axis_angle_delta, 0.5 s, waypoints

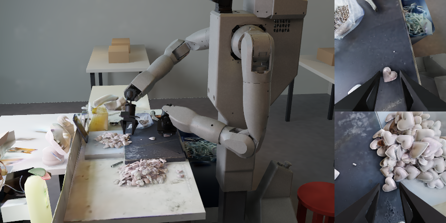R 544 -209 13, 11 46 -88, 95 -30 -4, 45. L 337 -166 13, -4 -59 -81, -99 13 -4, 46. Camera 534 1803 865, -9 -93 -34, -99 10 0

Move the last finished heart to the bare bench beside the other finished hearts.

right position: 0.0 0.0 -0.1; rotation: -0.55 0.01 -0.83 0.6; gripper: 2.3
left position: 0.2 -0.1 -0.1; rotation: -0.44 -0.64 -0.63 0.2; gripper: 2.3
